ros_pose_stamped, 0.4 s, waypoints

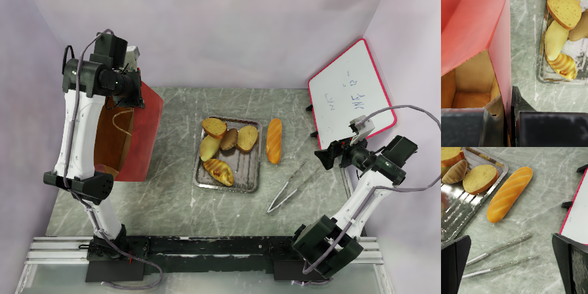R 268 -383 253, 83 43 -36, 45 -89 -2, 86. L 353 207 350, 57 -15 -81, -3 -99 16, 3. Camera -166 -12 971, 51 -3 -86, -1 -100 3
right_pose: {position: {x: 0.2676, y: -0.3828, z: 0.2529}, orientation: {x: -0.803, y: -0.187, z: -0.548, w: 0.137}}
right_gripper: {position: 0.0862}
left_pose: {position: {x: 0.3526, y: 0.2067, z: 0.3501}, orientation: {x: 0.951, y: 0.009, z: 0.298, w: 0.083}}
left_gripper: {position: 0.0028}

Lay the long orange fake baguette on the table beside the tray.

right_pose: {position: {x: 0.2676, y: -0.3828, z: 0.2530}, orientation: {x: -0.803, y: -0.187, z: -0.549, w: 0.137}}
right_gripper: {position: 0.0872}
left_pose: {position: {x: 0.3598, y: 0.2144, z: 0.3270}, orientation: {x: 0.965, y: 0.024, z: 0.250, w: 0.081}}
left_gripper: {position: 0.0000}
